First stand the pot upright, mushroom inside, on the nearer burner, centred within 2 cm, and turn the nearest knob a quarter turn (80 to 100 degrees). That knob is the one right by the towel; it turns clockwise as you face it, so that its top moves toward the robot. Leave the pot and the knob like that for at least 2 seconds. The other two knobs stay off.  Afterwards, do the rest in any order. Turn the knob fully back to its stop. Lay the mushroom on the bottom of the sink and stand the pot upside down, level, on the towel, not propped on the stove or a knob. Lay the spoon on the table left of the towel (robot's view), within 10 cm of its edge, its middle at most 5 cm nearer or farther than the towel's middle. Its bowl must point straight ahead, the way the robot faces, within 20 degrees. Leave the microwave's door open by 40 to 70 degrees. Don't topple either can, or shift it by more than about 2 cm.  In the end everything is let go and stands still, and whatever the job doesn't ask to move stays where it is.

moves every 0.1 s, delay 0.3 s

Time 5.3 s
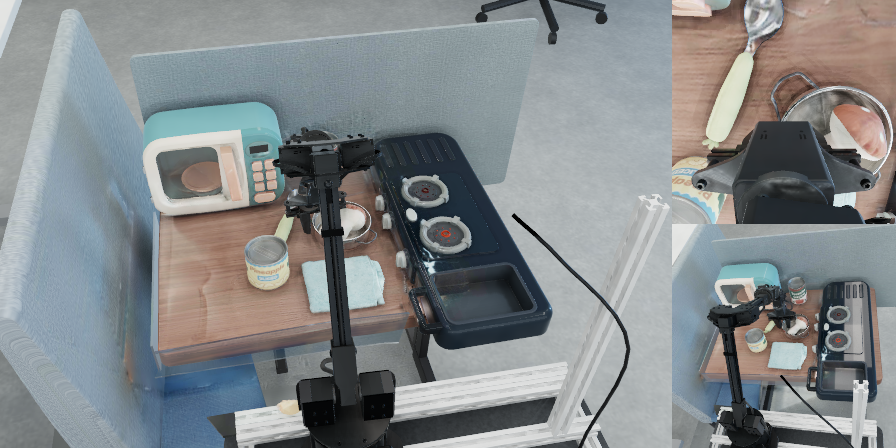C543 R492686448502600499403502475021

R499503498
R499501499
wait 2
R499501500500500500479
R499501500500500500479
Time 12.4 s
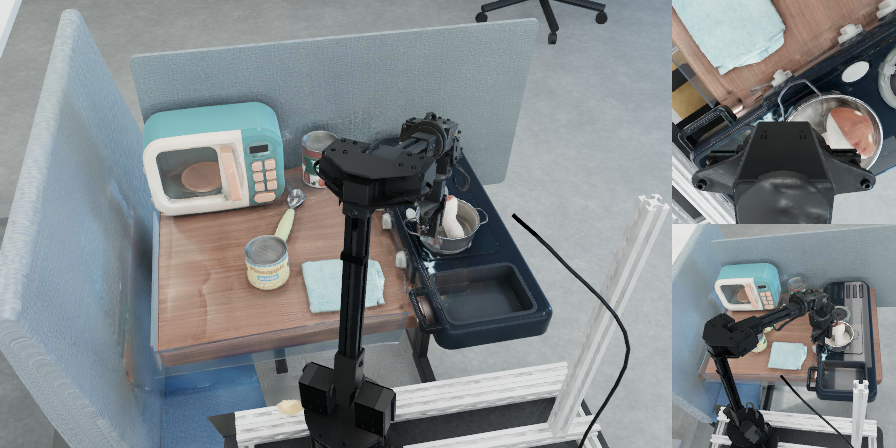C543 R533667428503600499470500405020

R469507508500480498500
R470512507500480498500
R482519504499483498500
R492522502499486498500
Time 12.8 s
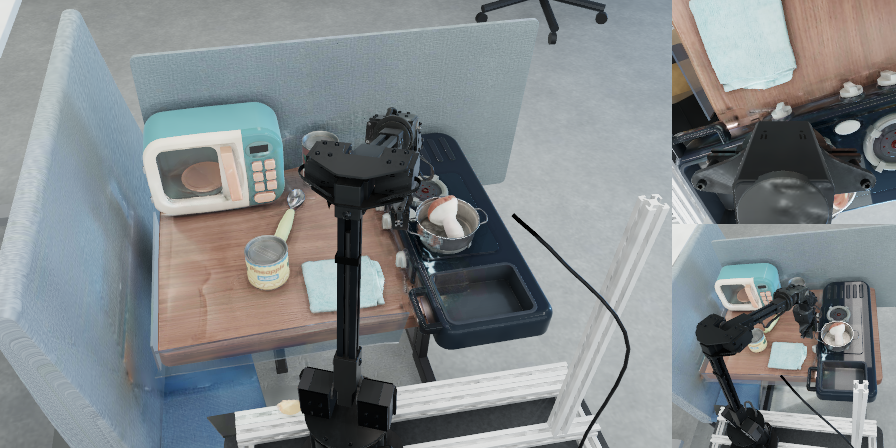C543 R522667431506600501496502400020

R498519500499491499500
R502516499498495500500
R503514499499497500500
R504513499
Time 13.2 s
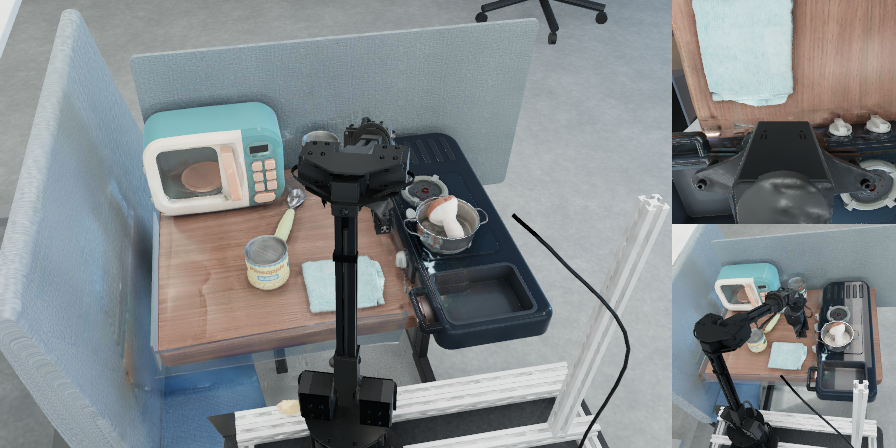C543 R518673433508600504515503401020

R504511499499499500500
R504509499
R505509499499498500500
R506509499
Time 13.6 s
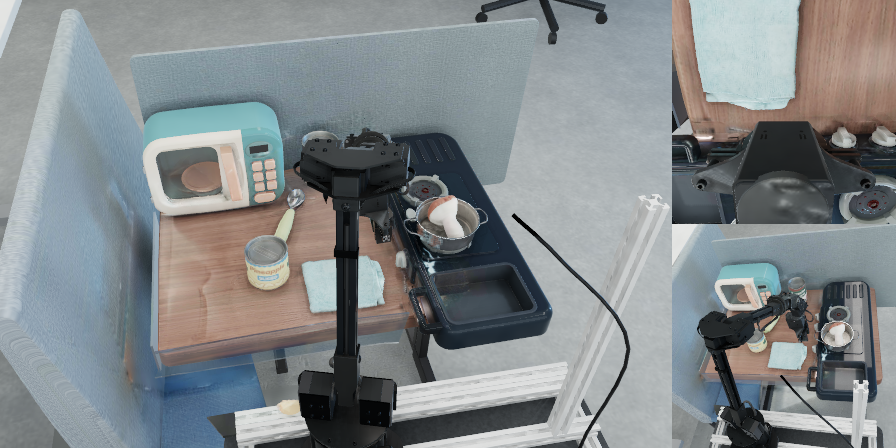C543 R518676434508600505519503402020

R505509499
R503507499
R502504498
R502503499
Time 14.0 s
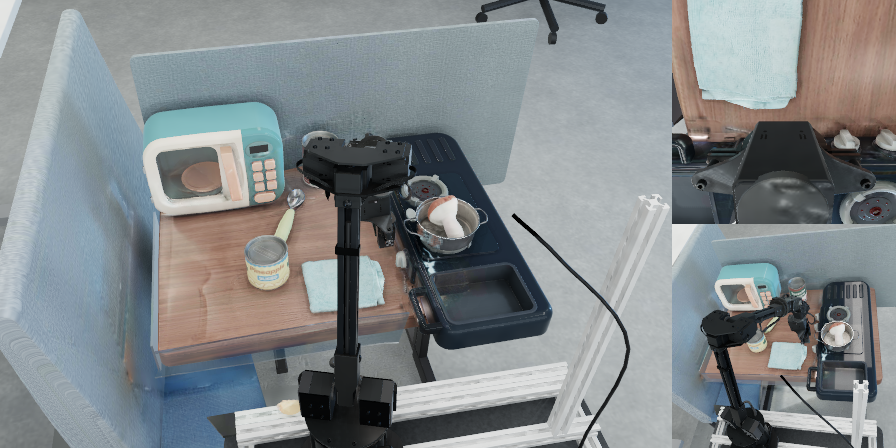C543 R519679434508600505521503402020

R502503499
R502502499
R502502499
R501502499
hold
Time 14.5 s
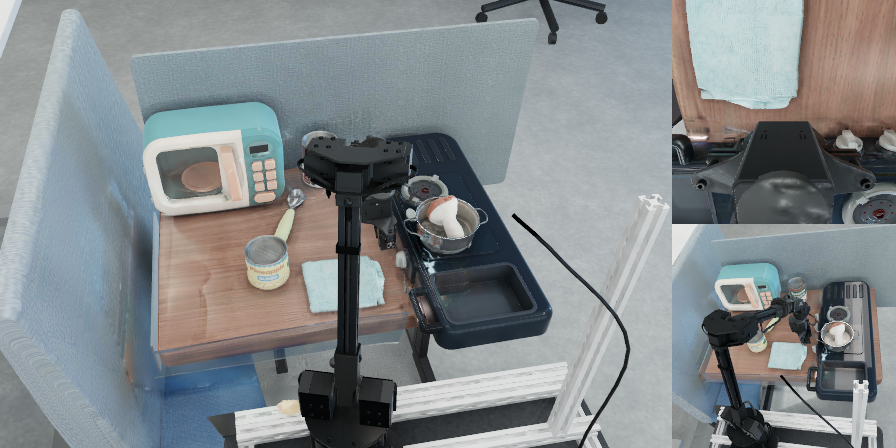C543 R519680434508600504521502402020

hold
hold
hold
R502504503500500499489
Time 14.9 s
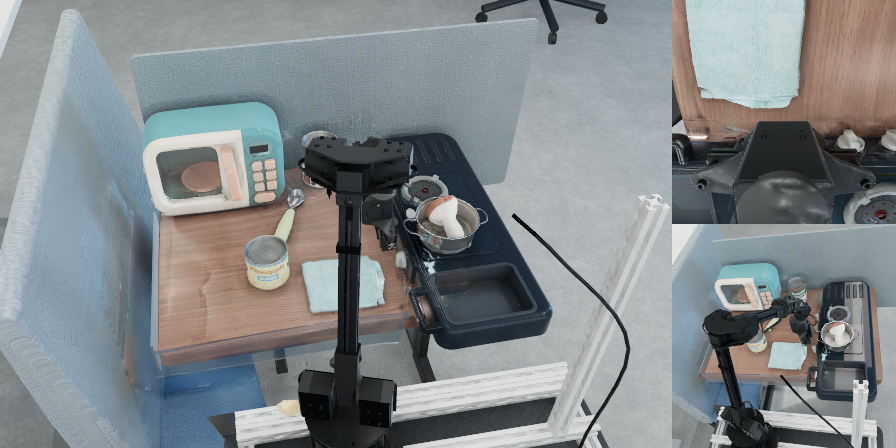C543 R520680433508600504521502402020

R505506506500500499489
R506508505499500500495
R508508503
R507502499
R505499493
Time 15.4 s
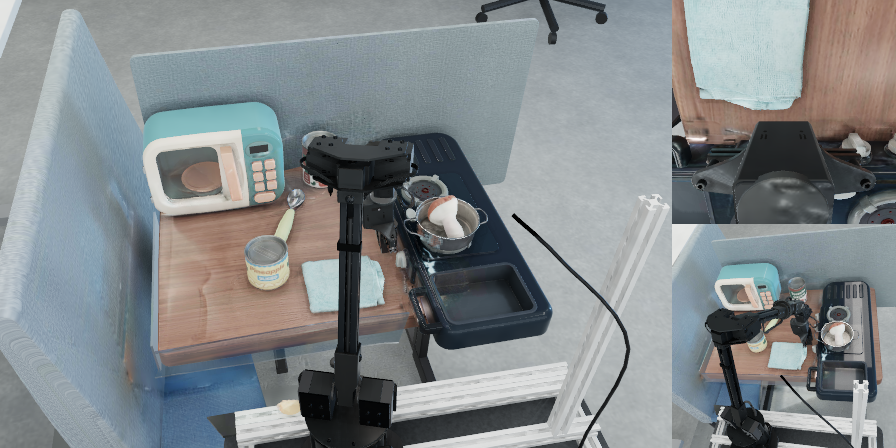C543 R521683433508600501521499402009

R504497495
R504498493
R504498491
R505497492
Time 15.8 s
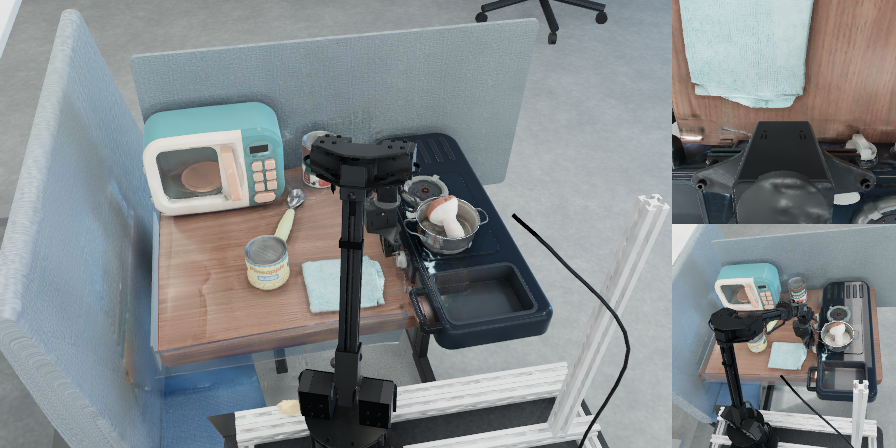C543 R522685433508600502522500403009

R505500492
R504501492
R504504492
R504505494
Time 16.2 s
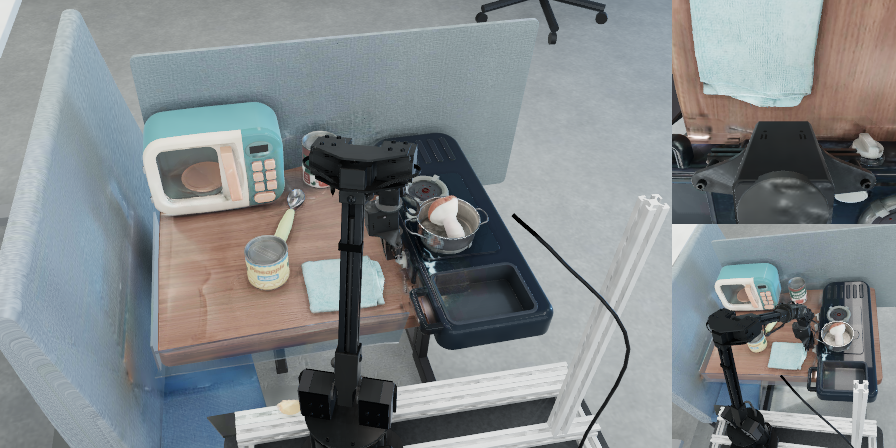C543 R522684431509600504523502403009

R504503495
R504503496
R504503495
R503503495
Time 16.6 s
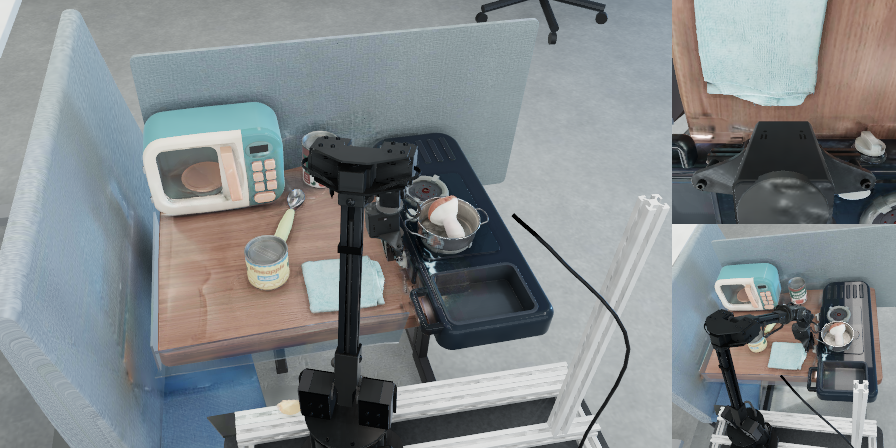C543 R522684430509599505522503403009

R504502496
R504503495
R503502496
R503502496
R502502497
R502501498
R503501498
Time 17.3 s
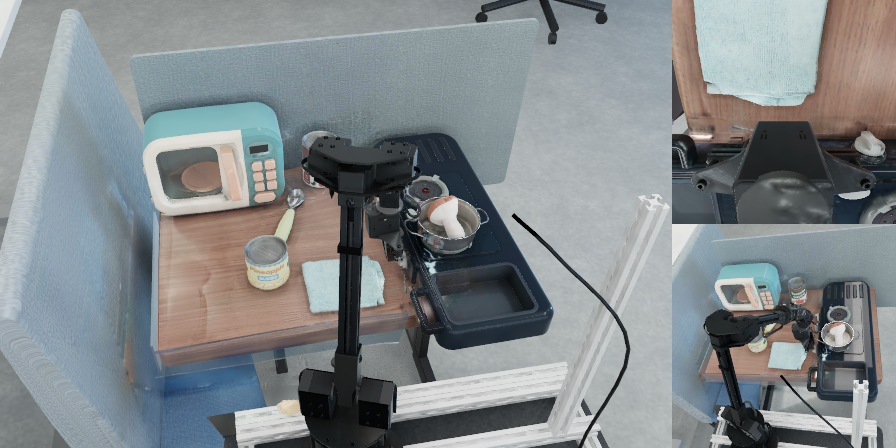C543 R523684430509599506522504403009

R502501499
R502501499
R502501499
R501501499
R502501499
R502501499
R502501498
R501502498
R502502499
hold
R496500498
R492499498
R491499499
R490494494
R487488490
R489488495
R492491504503498500500
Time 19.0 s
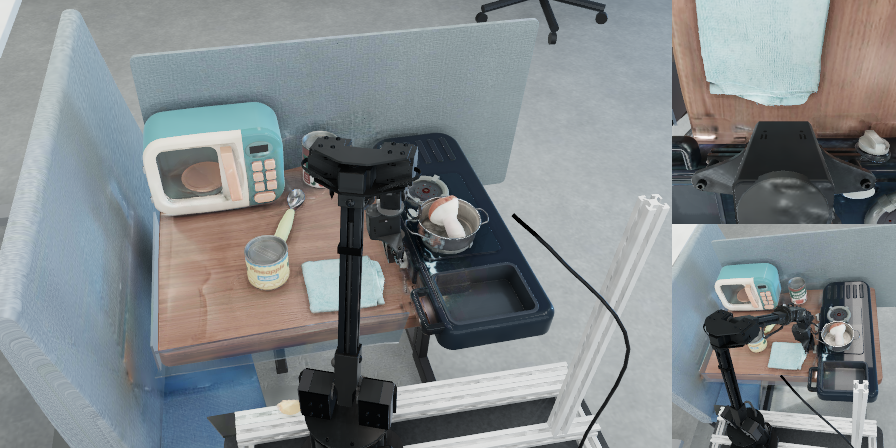C543 R522684428509599504521502402009

R492492508504498500500
R492493507503498500500
R493492508503498500500
R492493507503498500500
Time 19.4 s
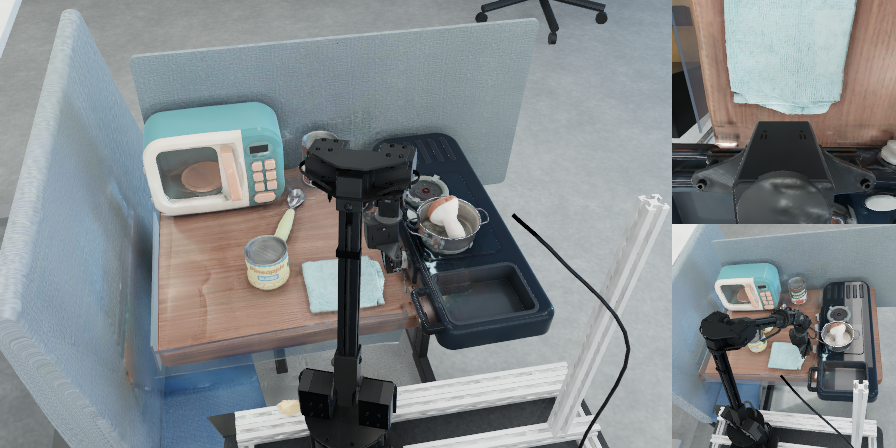C543 R522684424508600500520498402009

R494494506503499499500
R495496505
R497498503
R499499502
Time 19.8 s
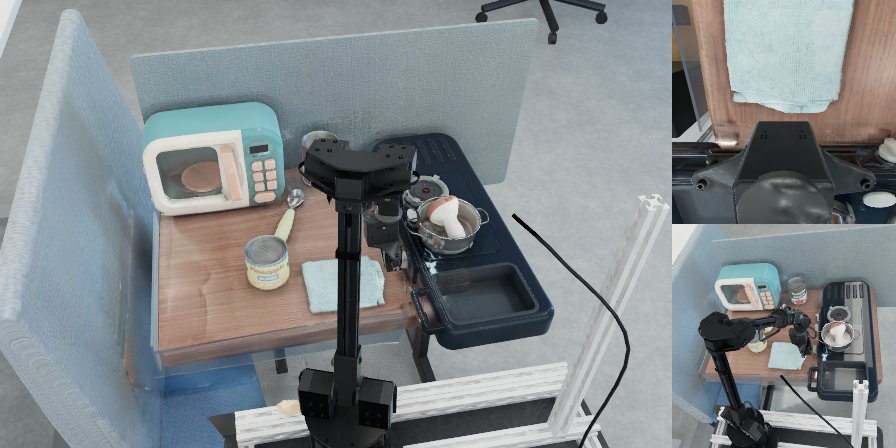C543 R521683425509600501520500402009

hold
hold
R499500500500500500517
R500500500500500500517
R500500500500500500510
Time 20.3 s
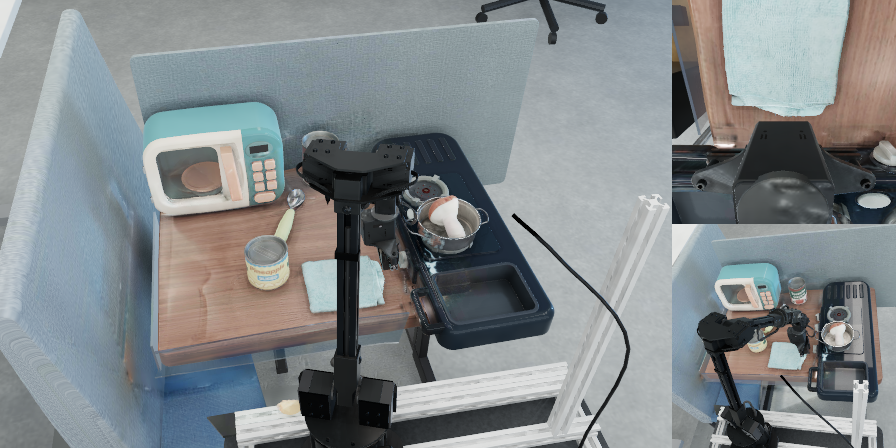C543 R520683425509600502520500402009

hold
hold
hold
hold
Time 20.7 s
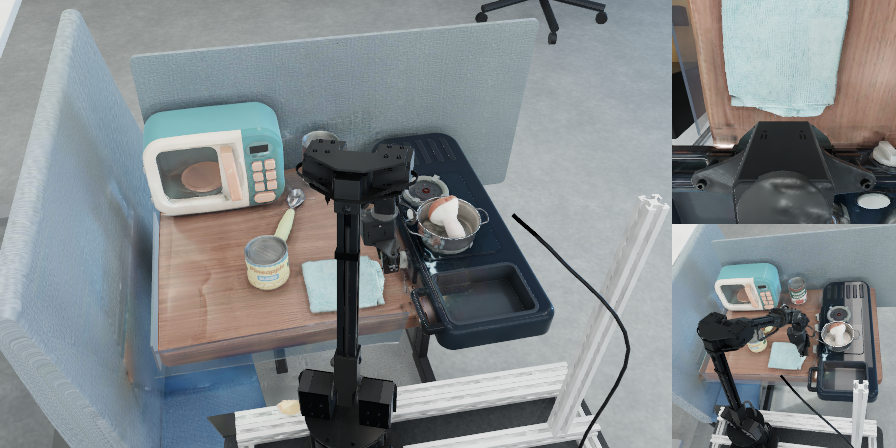C543 R520683425509600502520500402026

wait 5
R508502503
R515504505
R514504504
R511506502
R508509502
R507510502
R505511502
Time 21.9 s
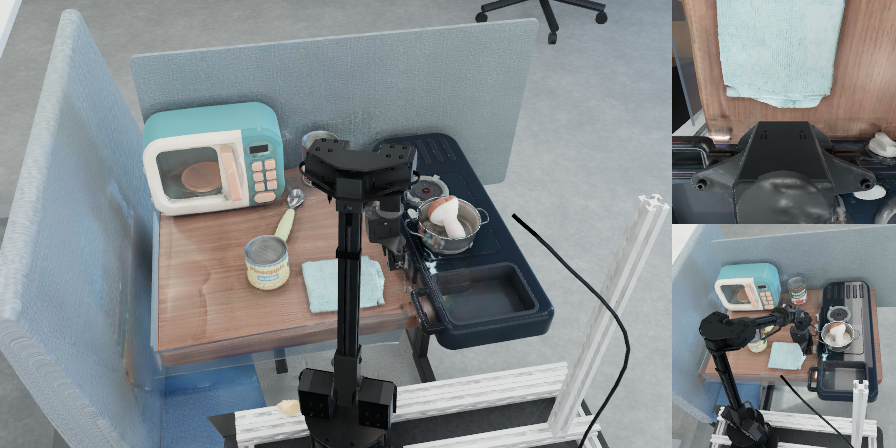C543 R523683426509600503521501402026

R504509500
R504509497
R504509495
R503509494
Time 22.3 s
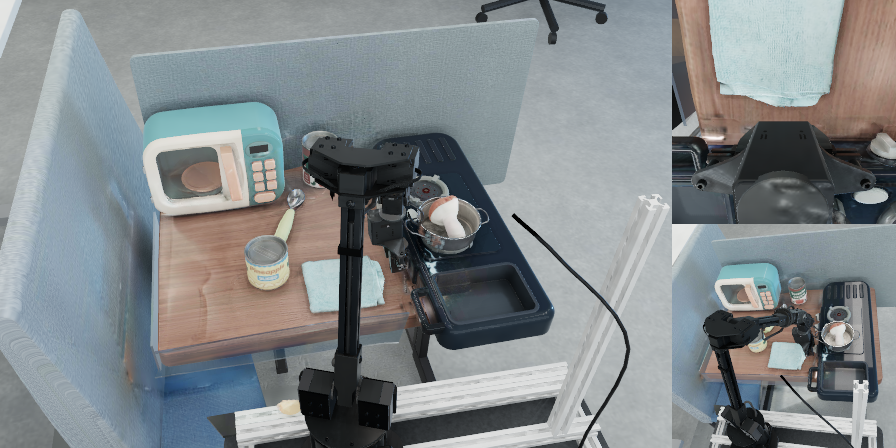C543 R523685427509600504522502402026

R503508495
R503507495
R504505496
R504504496
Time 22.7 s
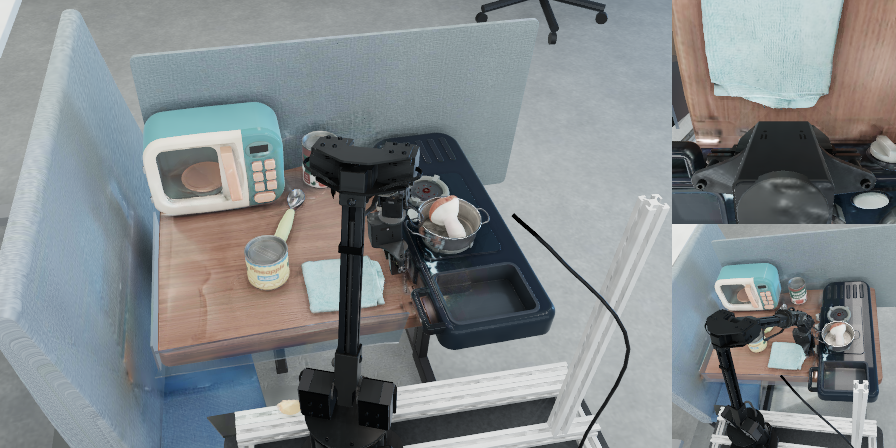C543 R523687428509599505522503402026

R504504496
R503504496
R503503496
R502502498
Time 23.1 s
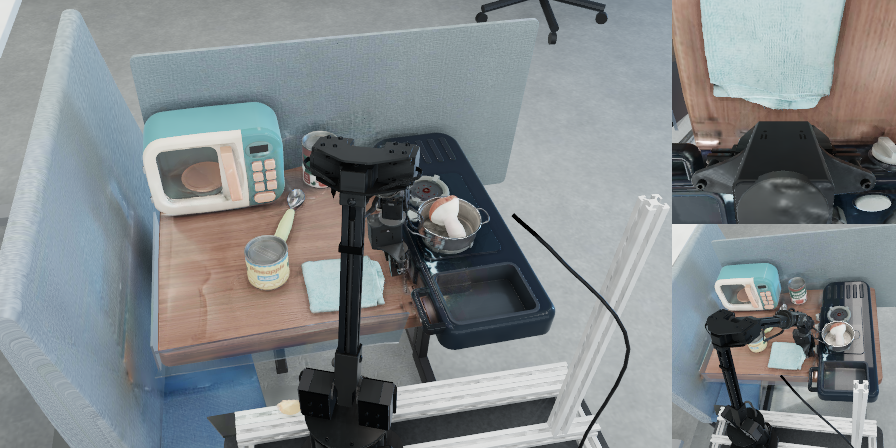C543 R523687428509599505522503402026

R502501499
R502501498
hold
hold
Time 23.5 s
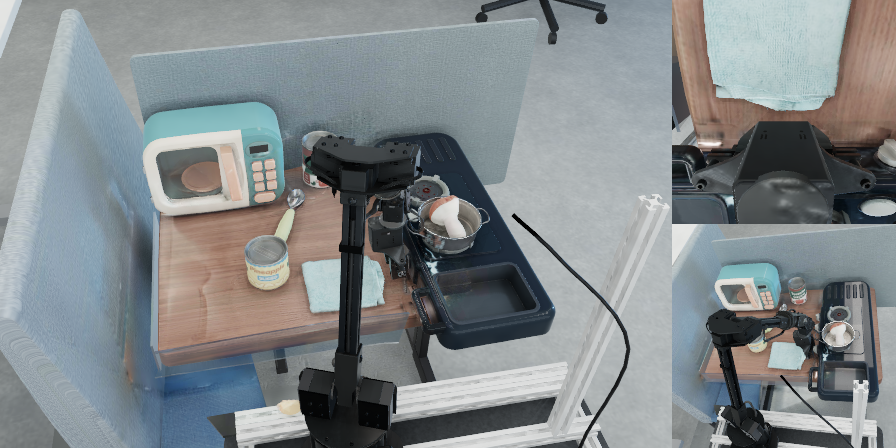C543 R524688427509600504521502402026

R499500502500500500495
R497499504500500500495
R495498506500501500492
R494498507500500500492
R493499505500499500492
R493500503499499500493
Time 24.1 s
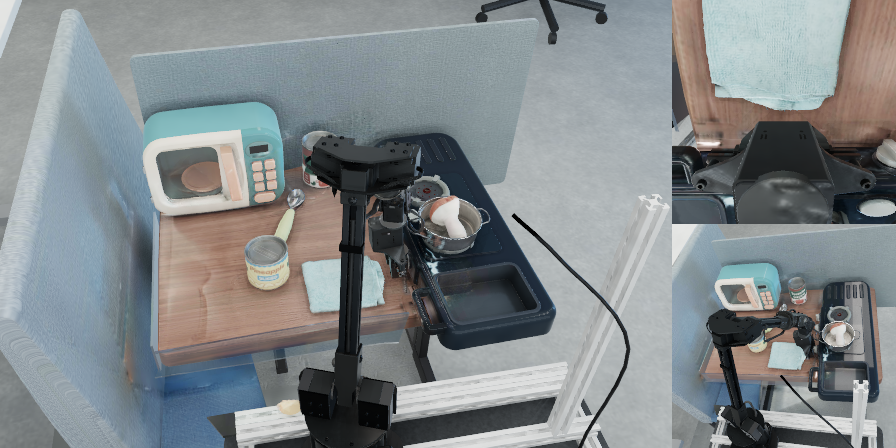C543 R524688427509599505521503402020

R494500502499499501494
R494499502499499501495
R494499502499499500495
R494500501499499500495
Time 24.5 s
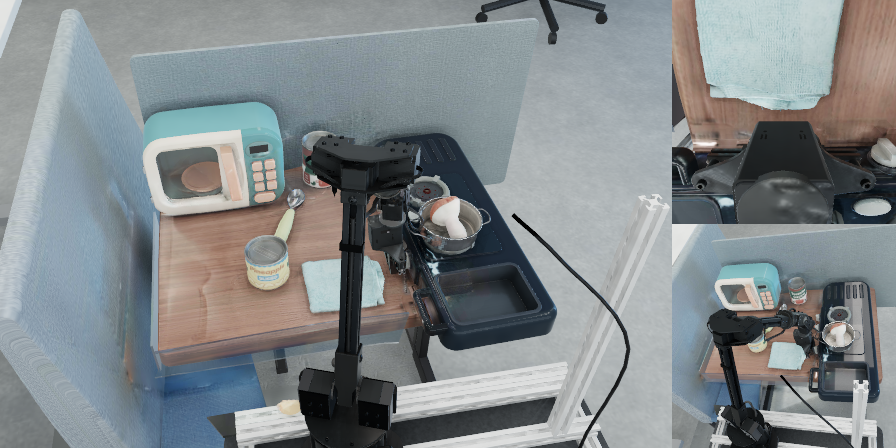C543 R524688428509599505521503402012

R496500501500500501506
R496500501
R497499501
R498500500
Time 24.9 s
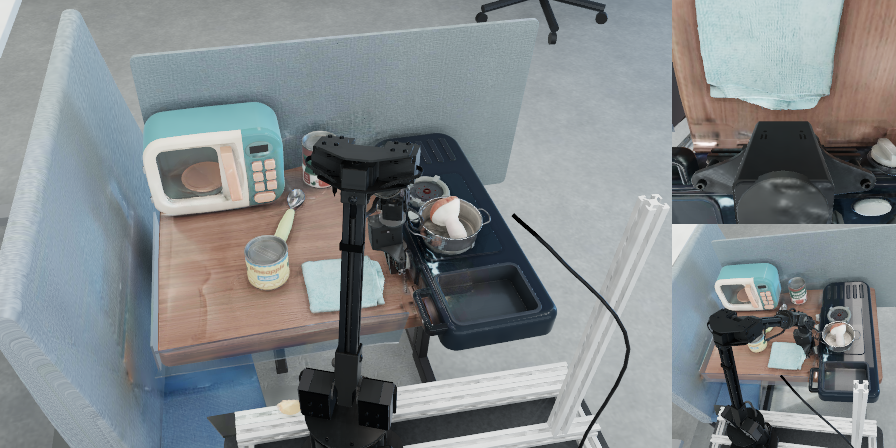C543 R524688428509599504521502402012

hold
R498499501
hold
R499500500500500500521
R499500500500500500521
R500500501501500500512
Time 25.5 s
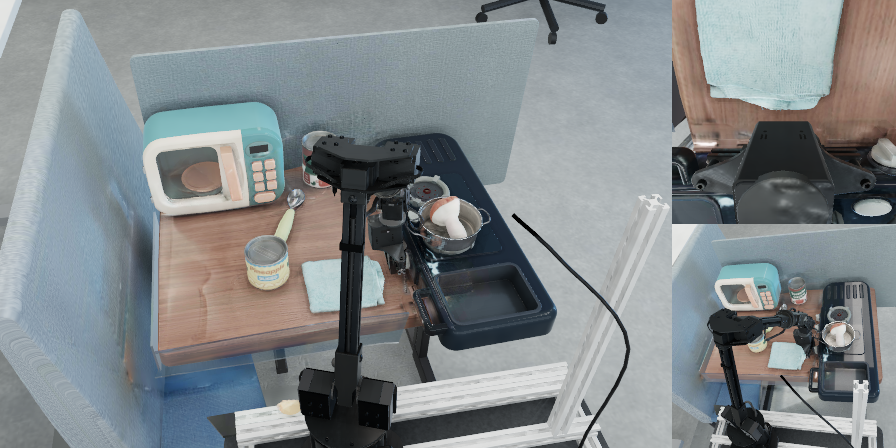C543 R523688428509600504521502402012

R502500501
R502500501
R502500501
hold
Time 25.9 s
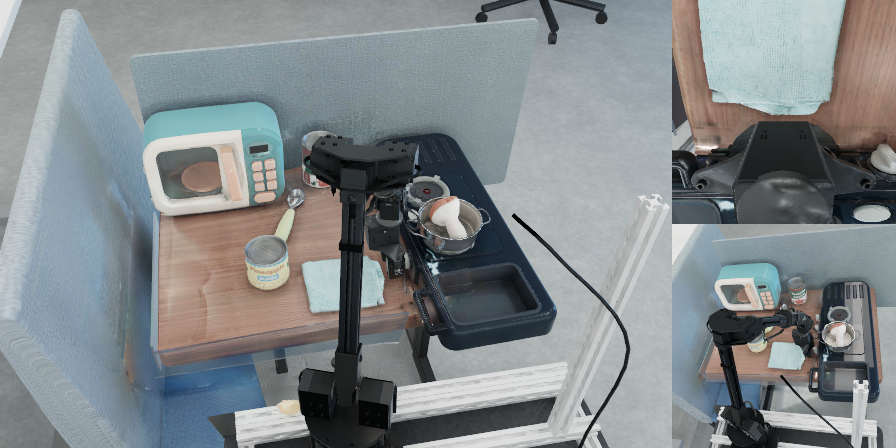C543 R522688428509600502521501402032

R497497498
R492495496
R493483499501506500500
R493474501501511500500
R495467502502515500500
R496466501502516500500
R500468503503517500500
R503473503503517500500
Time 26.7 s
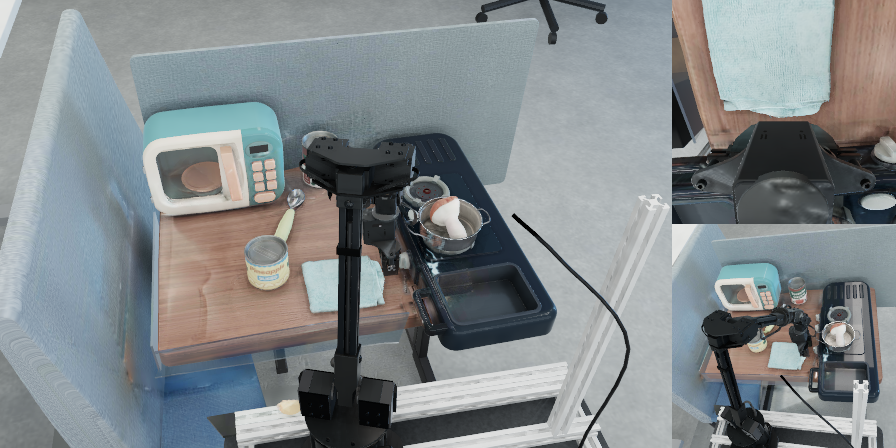C543 R520682426508600499505498400032

R506478503503517501500
R508480503502517501500
R515484504502519500500
R518489504502519500500
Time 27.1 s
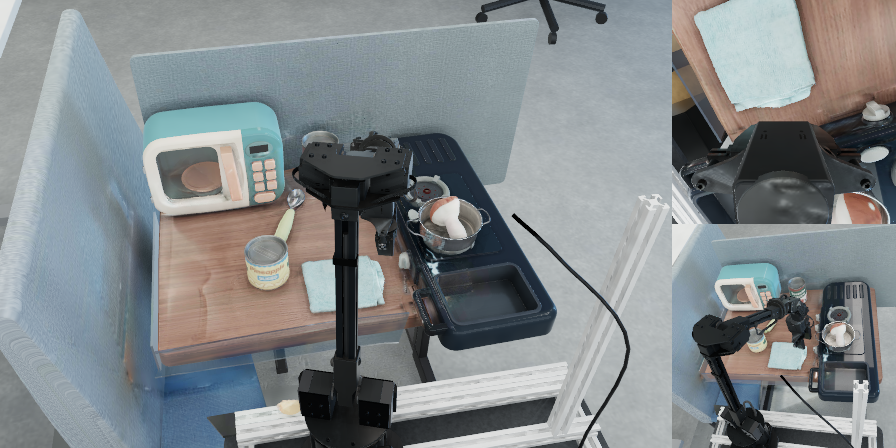C543 R520673426507600498481499402032

R520492504502519500500
R521494503502519501500
R520493504502519501500
R521496503500519500500
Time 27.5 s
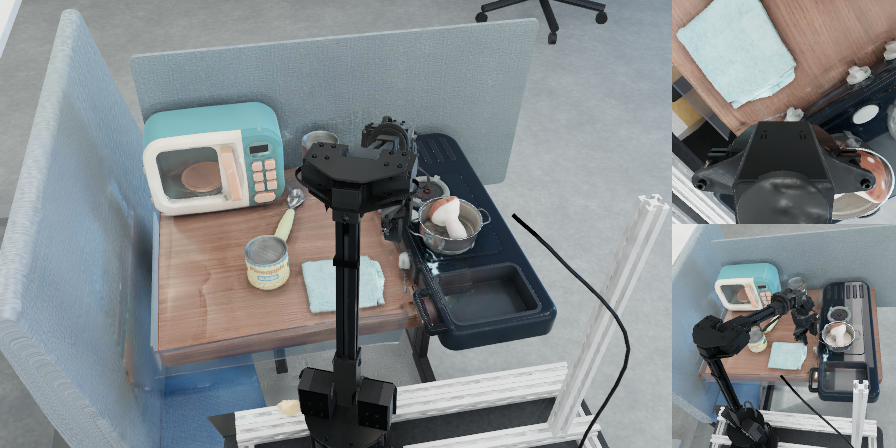C543 R525667428507600499455502411032

R520496503500518501500
R520496503501519501500
R522496504501519500500
R522496503500518501500
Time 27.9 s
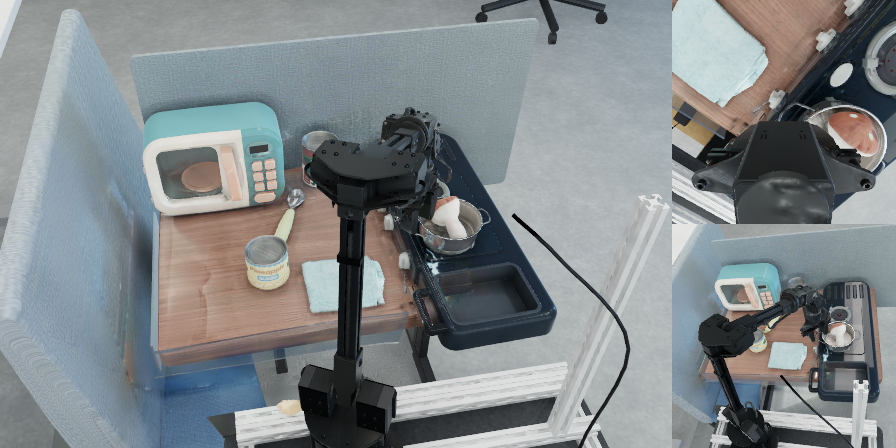C543 R532666429506600498433502425032

R521498503501518501500
R519500502501516501500
R515500502500512501500
R512501502500509500500
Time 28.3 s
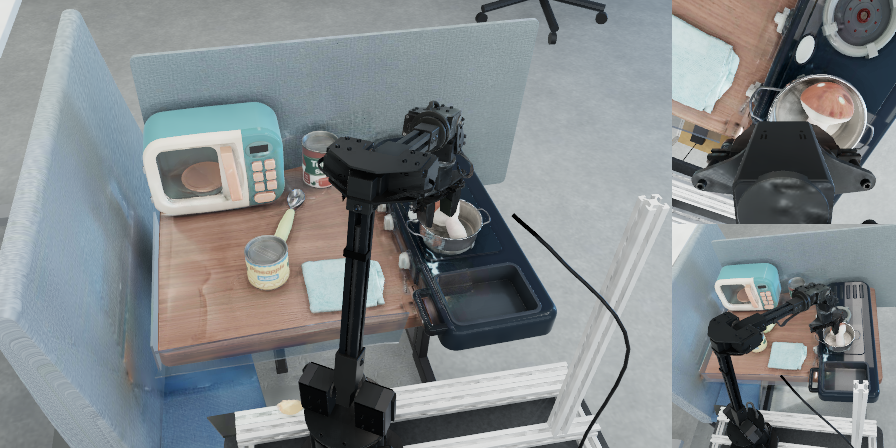C543 R540664431504600498416502446032

R510503502501508500500
R508504502501507500500
R509503502501507500500
R509503502500507500500
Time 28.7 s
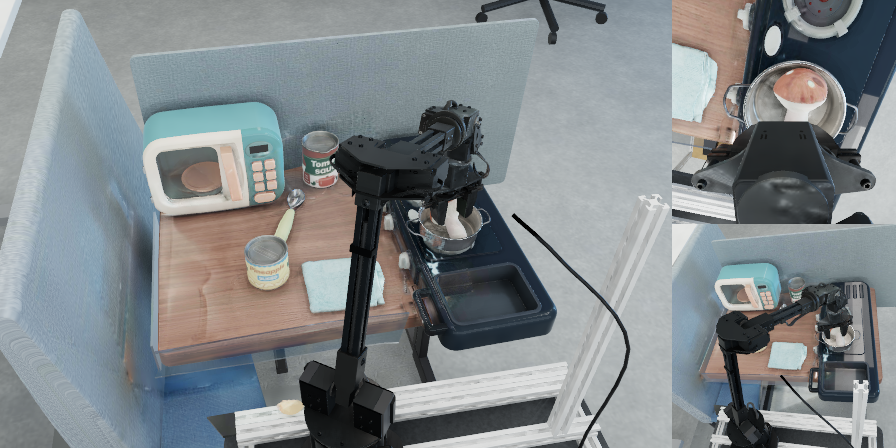C543 R543665431503600497409501458032

R509502502501507500500
R506501501501503500500
R503499501
R502498502
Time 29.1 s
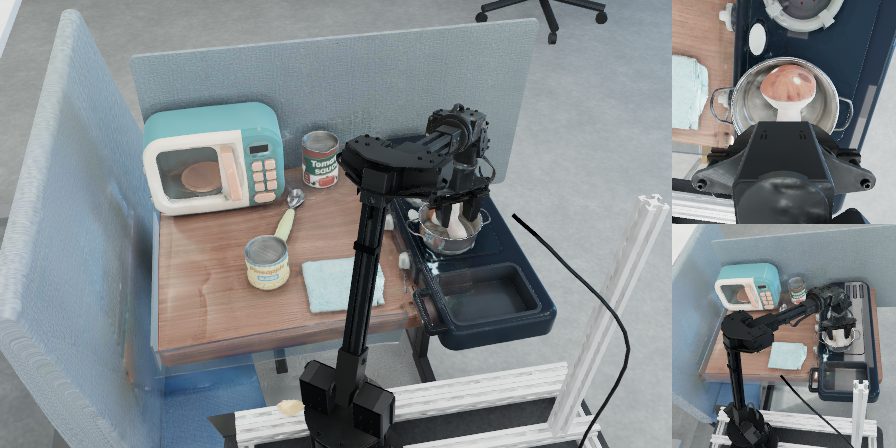C543 R546667431502600496406500466032

R502498502
R503498501
R502498501
R502499501
hold
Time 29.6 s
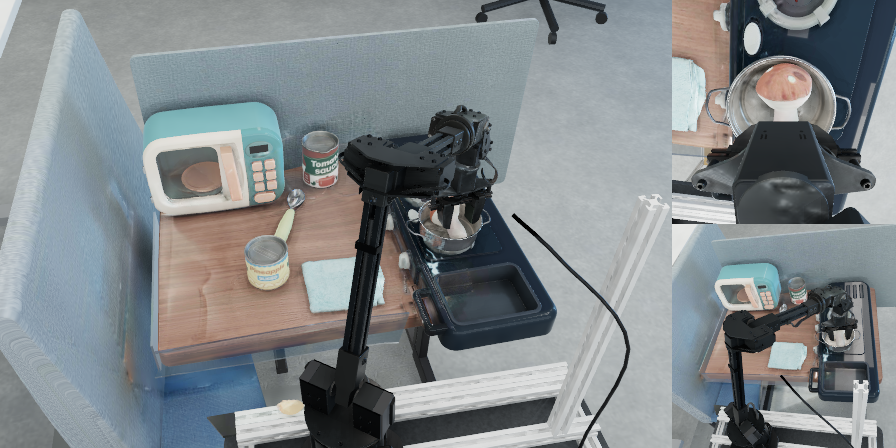C543 R546667432502600497406500467032

hold
hold
hold
R499507499500500500507
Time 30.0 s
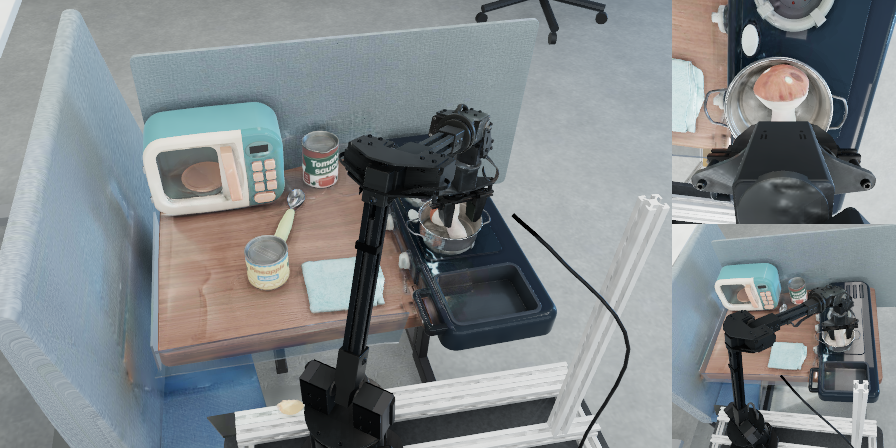C543 R547667432502600497406501467032

R498513499500500500507
R498513497
R497512496
R497510497
R497510497
R497510497
